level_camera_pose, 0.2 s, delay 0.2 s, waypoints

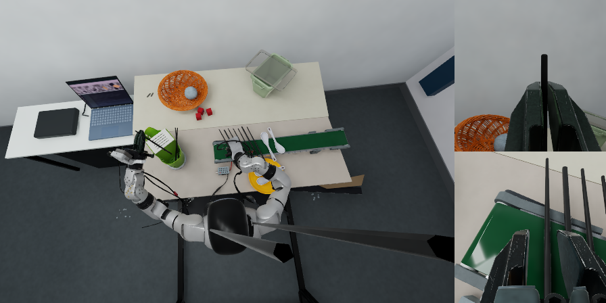R 0 869 297, -40 64 66, 88 6 48, 21. L -321 613 264, 20 -35 91, 92 -24 -30, 5. Camera 987, -1 95 30, 100 1 0
R500717324460564566588506548021 L420653316520465591592476470005

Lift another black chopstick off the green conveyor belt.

R501718324460563566588506547022 L419653316519464592593476472000
